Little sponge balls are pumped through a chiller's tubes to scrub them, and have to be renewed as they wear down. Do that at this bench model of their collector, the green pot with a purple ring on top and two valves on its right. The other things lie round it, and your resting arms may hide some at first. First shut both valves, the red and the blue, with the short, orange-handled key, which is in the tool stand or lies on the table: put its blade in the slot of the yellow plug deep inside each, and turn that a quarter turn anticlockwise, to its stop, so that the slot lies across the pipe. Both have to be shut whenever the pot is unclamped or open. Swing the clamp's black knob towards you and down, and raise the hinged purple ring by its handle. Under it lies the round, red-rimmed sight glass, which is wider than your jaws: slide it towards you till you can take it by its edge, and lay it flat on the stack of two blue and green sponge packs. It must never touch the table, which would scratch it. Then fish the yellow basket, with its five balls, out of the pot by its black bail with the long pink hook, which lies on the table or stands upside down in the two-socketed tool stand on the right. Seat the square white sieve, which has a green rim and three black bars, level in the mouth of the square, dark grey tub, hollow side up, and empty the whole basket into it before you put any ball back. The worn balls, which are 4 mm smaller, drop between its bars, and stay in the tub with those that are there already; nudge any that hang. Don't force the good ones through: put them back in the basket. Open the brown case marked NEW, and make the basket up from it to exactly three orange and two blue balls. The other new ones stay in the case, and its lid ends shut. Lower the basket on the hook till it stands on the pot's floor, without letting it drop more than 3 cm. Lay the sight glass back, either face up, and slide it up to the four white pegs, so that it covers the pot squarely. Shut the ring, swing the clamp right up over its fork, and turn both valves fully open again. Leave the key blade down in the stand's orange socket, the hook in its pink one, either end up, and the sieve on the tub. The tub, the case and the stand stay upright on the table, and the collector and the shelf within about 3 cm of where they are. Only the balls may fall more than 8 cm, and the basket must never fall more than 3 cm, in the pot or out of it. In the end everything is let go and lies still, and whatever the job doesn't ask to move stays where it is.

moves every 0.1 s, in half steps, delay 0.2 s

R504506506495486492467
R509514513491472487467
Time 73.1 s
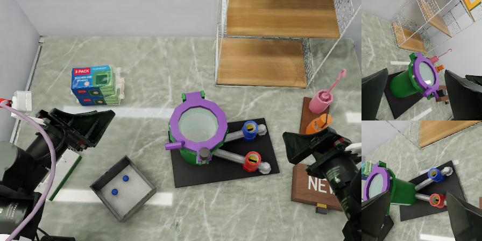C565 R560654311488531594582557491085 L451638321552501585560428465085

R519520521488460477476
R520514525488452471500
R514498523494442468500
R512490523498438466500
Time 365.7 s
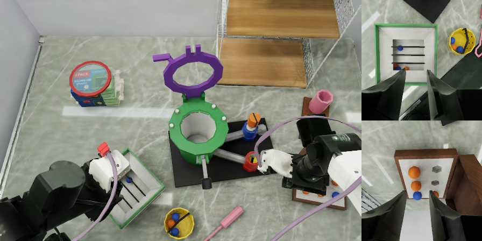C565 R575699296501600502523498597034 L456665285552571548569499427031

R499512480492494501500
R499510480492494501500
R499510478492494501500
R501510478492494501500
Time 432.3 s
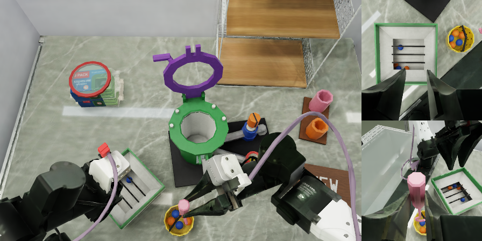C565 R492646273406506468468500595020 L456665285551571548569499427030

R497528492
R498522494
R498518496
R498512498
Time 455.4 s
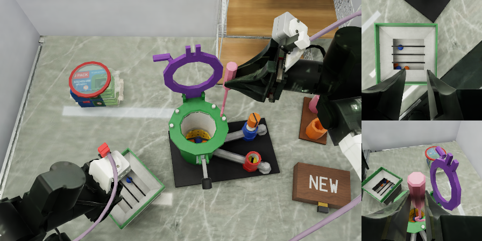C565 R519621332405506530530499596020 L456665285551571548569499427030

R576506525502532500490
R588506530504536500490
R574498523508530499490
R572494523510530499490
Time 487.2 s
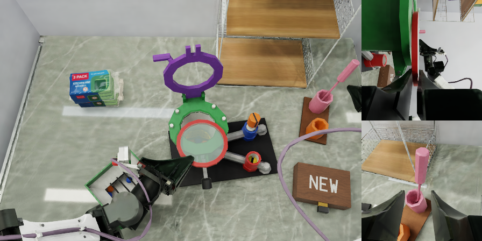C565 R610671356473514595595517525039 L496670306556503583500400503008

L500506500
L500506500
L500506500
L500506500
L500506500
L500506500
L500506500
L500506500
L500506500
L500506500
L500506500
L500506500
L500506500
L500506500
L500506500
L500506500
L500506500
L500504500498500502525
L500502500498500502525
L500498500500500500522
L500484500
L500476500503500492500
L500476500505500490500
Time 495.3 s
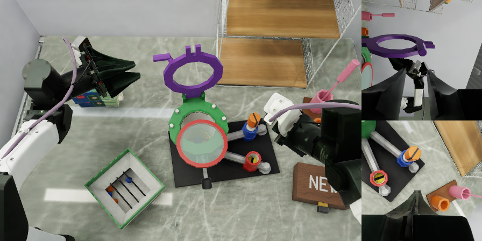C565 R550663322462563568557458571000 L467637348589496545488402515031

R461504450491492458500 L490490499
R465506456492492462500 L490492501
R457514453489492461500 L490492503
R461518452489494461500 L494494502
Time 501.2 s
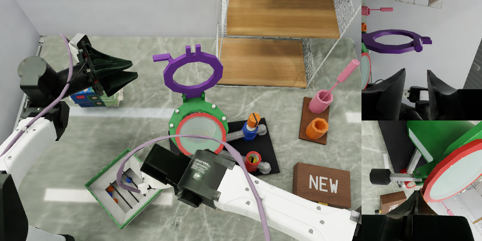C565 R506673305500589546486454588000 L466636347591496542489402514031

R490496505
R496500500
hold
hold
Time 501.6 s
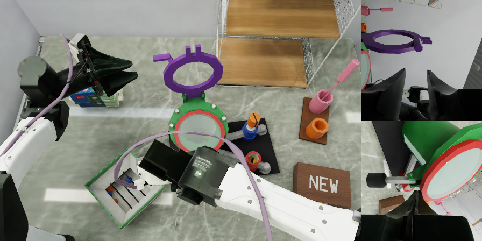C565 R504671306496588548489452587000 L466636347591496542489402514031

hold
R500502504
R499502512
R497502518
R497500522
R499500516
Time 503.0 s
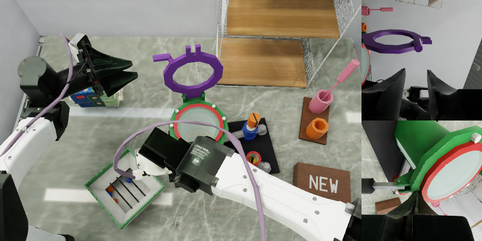C565 R503672312495588547489453587000 L466636347591496542489402514031

R500500506
R500500506
R500500506
R500500506
R500500506
R500500506
R500500506
R500500506
R500500506
R501488486506502502500 L527498512
R500476466510502503500 L554496525500498500500
R500478466510502503500 L550494527
R511470457522494503500 L558494522
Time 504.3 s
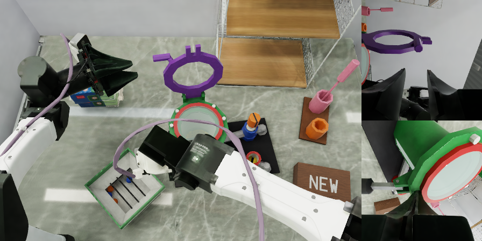C565 R503672312495588546488453588000 L466636348591496542489402514031

R525468446532488506500 L551496521500498502500
R538464441540484505500 L546496525
R537454446549480509500 L548498525
R531452458553480511500 L539500515500496502491
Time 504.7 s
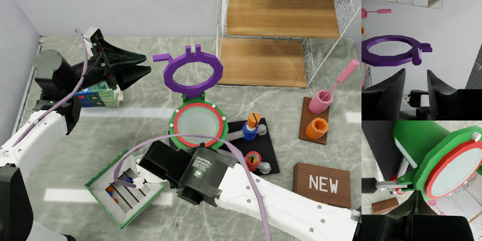C565 R504671308494584554485446583000 L474635351591495541489401512031

R532462464555480510500 L535500510502496502491
R534464466555484510500 L529498476514494507493
R536464466557486512500 L523498448527494512500
R536460466555488514500 L519500421539494515500
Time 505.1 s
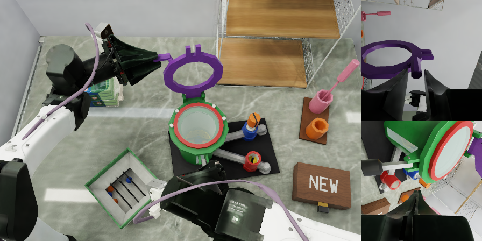C565 R509666301484569571479428566000 L480634353591495541489401511023

R538460463555492516500 L515502397547494519500
R528466474543496513500 L514502415539498515500
R532468472541500515500 L513510421543496515500
R536470468543502517500 L509518425545494515500
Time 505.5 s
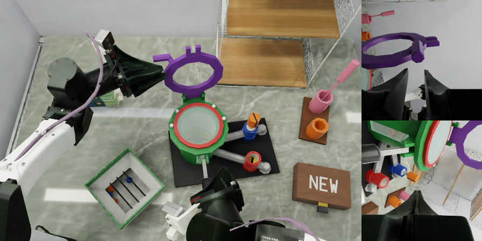C565 R514661296473546585479411541000 L483635340591494541497400493023

R534480470535502514500 L508524437535494512500
R536488462537504518500 L510522431541494513500
R536492462538508524500 L510522431549492513500
R534506466531508518500 L506524441541492511500
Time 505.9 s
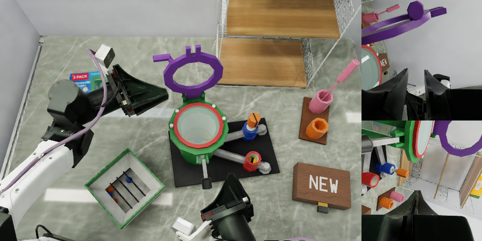C565 R517658292470531590484405527000 L484638332591494541503402479023

R514528469523506517500 L506526445539494511500
R497544478515508519500 L503524460539494509500
R484572477513506515500 L503536456537494510500
R484568477509500511500 L503532460531496508500
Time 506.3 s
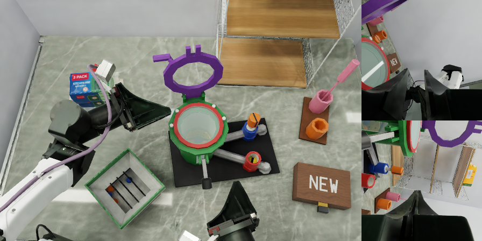C565 R519660288470515594491401513000 L485643324591492541509408463023

R483566479507500514500 L504530462533496508500
R481558481505500520500 L502530464537496510500
R473572482503500520500 L503542460539496509500
R481562483503498514500 L502534466531498508500
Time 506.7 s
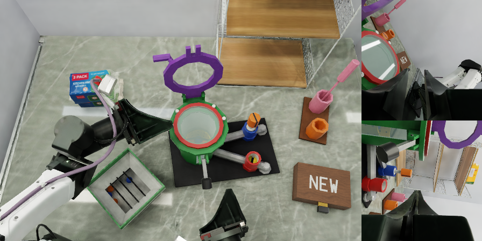C565 R515671286472511595491401508000 L486649319591491541514414452023

R483558483501498514500 L502528474528496506500
R483554481501498516500 L501522482528496504500
R481562481501498510500 L501526482526496504500
R483560481502496506500 L501530482520498505500
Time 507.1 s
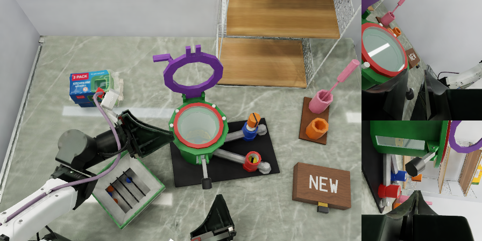C565 R511682285473508596492401507000 L486655315591490540518421441023

R489530485501496512500 L501536486520498507500
R493504484499496516500 L501536486520498507500
R497488486499496516500 L501534488516498505500
R499488486499496510500 L501530488512498505500
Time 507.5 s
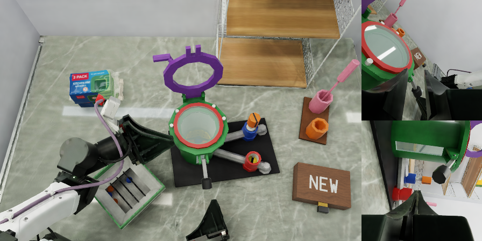C565 R509692285473508596490401506000 L486659313591489540520428434023

R499490488499496510500 L501524490510498503500
R501492488500496506500 L501524490508498503500
R501492490500498506500 L501526490506498506500
R504496494 L501528490504498506500
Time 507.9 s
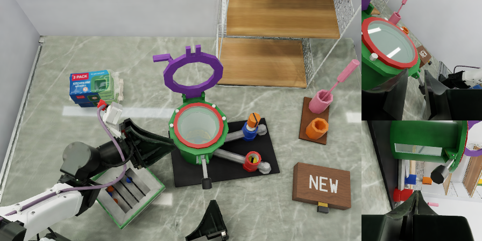C565 R508691284472507596493400506000 L486663312591489539522432430023

R506498498 L501526490504498506500
R506502500 L501526490
R506504500 L501522490
R504506500 L499516490
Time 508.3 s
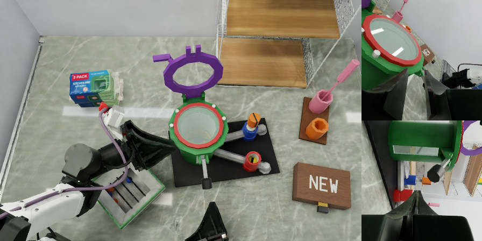C565 R508690283471506595496400505000 L486665312591490539523435428023

R502504500 L499510492
L499510490
L499512492
L499512490
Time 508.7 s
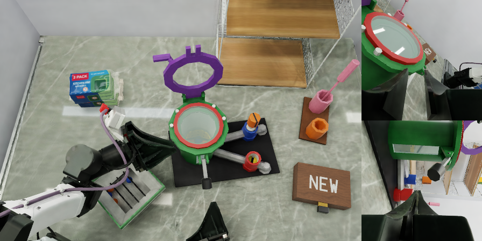C565 R508690283471506596496400505000 L487666312591490539524435428023

L501510492
L502506496
hold
hold
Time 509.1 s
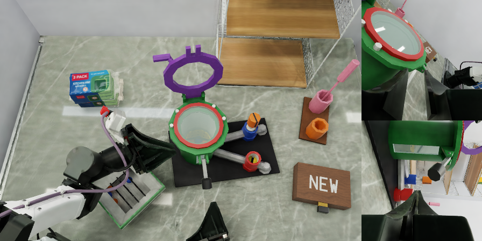C565 R508690283471506596496400505000 L487668311591491540525435428023

hold
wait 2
L500502498488502495509
L500500498473502490509
L500500498459504485507
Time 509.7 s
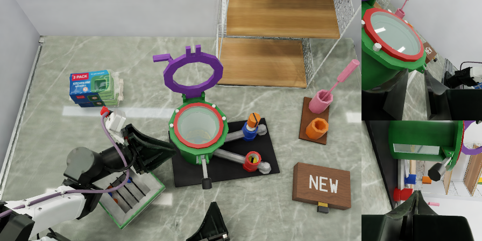C565 R508690283471506596496400505000 L487668311591491540525435428025

L498496500451504479500
L498496500444504478500
L498496502442504476500
L498492500442504476500
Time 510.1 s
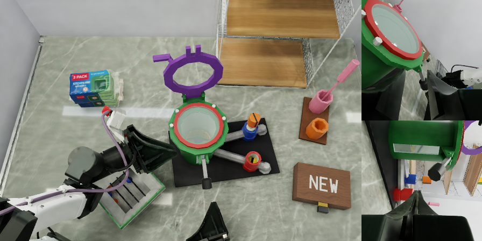C565 R508690283471506596496400505000 L487668311591492540519421441032

L496490502442502476500
L494490504442502476500
L494490506442502476500
L494494506440502476500
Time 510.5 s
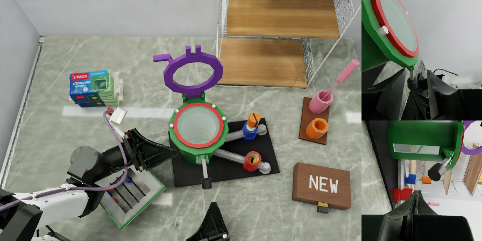C565 R508690283471506596496400505000 L488668310591493540511409460032

L494494504440504476500
L482492497442504476500
L469494488444506478500
L443494484451504481500
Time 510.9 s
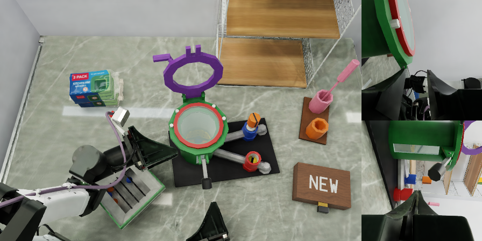C565 R508690283471506596496400505000 L488668310591495541501401486032

L422490479457504483500
L428480479471506486500
L445450518481508489500
L467430554488510493500
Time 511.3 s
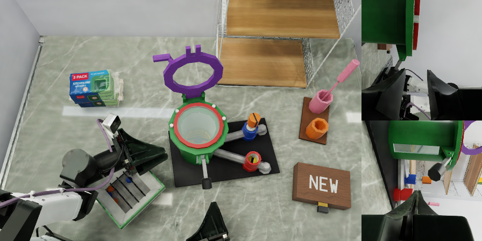C565 R508690283471506596496400505000 L479669310590497544493401508032

L474410590490510497500
L473396610494508496500
L471404610488508499500
L471420608482508499500
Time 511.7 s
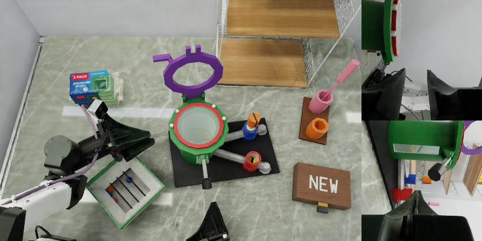C565 R508690283471506596496400505000 L473658319589494544489401508032

L469424612480506499500
L469420614482504499500
L484440587484504499500
L498462554484504501500
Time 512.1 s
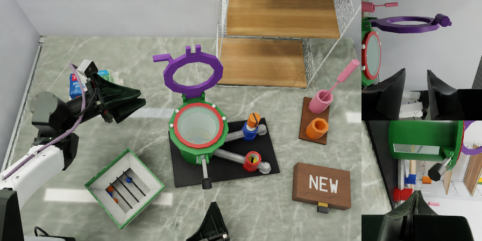C565 R508690283471506596496400505000 L469643337590492544488401507032

L508486526484506501500
L509494517486506501500
L511490517490504501500
L515486515494506500500
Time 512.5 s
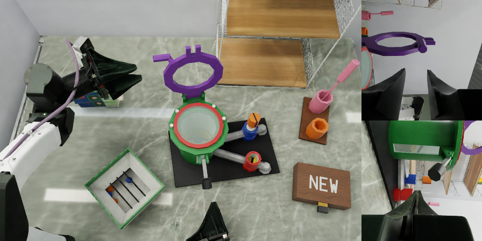C565 R508690283471506596496400505000 L468638347589494544488401510032

L517482511496506500500
L515480513
L511482511
L507484508
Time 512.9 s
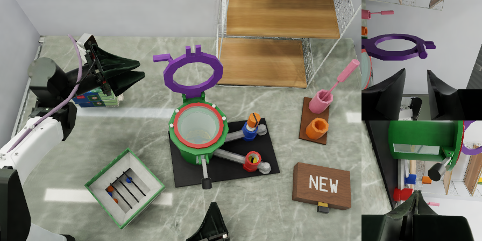C565 R508690283471506596496400505000 L470637349590495543489401512032

L504486506
L502488506
L502488506
L502486504
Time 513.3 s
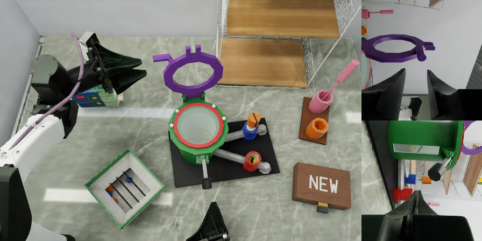C565 R508690283471506596496400505000 L470637350591495542489401513032

L502488504
L502494500
hold
hold
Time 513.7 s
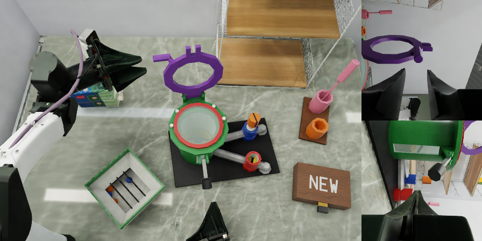C565 R508690283471506596496400505000 L471635350591495542489401513032

hold
hold
hold
L516496505
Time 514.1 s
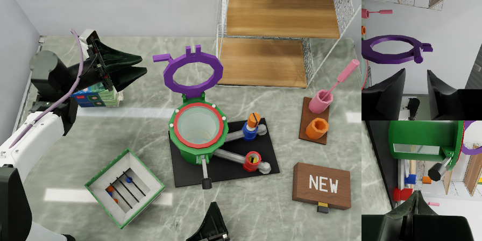C565 R508690283471506596496400505000 L471636350591496542489402514032

L533496510500498500500
L545494513
L547496515502498500500
L537498522
L528500526502494502500
L521498511508492503491
